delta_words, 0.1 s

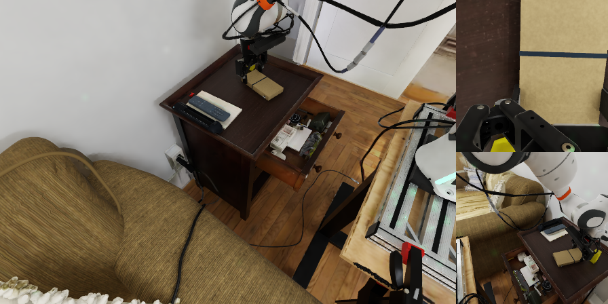R 81 576 771, 10 99 -13, -78 0 -62, 80. Camera 587, -3 82 57, 100 4 0

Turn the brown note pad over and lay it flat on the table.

R left 1 up 39 near 4 tipaway 6 cw 3 tipleft 1 close 40
